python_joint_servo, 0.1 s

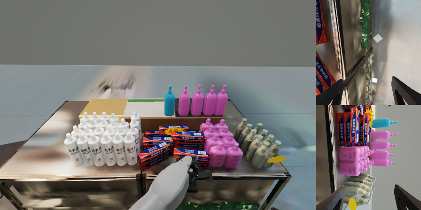R joints 51 -55 -7 125 42 -9 -9, 392 -336 350, 93 26 -25, 26 0 97, 65. L joints 28 9 -46 -87 -65 43 82, 576 -83 267, 26 -13 -96, -96 2 -26, 62. Torso joints -39. Base. Head 0 31. Camera 150 61 961, 85 -2 -52, -2 -100 -1
right.servo_j([0.898, -0.952, -0.123, 2.174, 0.724, -0.161, -0.164])
right.gripper.move(0.065)
left.servo_j([0.487, 0.152, -0.807, -1.510, -1.130, 0.754, 1.431])
left.gripper.move(0.062)
torso.move(-0.039)
base.move(0.000, 0.000, 0.000)
head.move(0.000, 0.543)

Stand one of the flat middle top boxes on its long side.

right.servo_j([0.898, -0.948, -0.123, 2.176, 0.726, -0.161, -0.160])
right.gripper.move(0.066)
left.servo_j([0.475, 0.152, -0.796, -1.491, -1.138, 0.742, 1.425])
left.gripper.move(0.063)
